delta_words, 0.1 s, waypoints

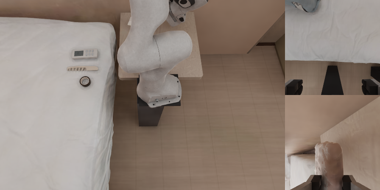R 84 820 795, -76 63 16, 62 78 -13, 25. L -268 574 -297, 2 100 0, -4 0 100, 78. Camera 936, 0 93 36, 100 0 0

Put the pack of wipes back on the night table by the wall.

R right 33 down 12 away 12 tipnear 2 ccw 1 close 10
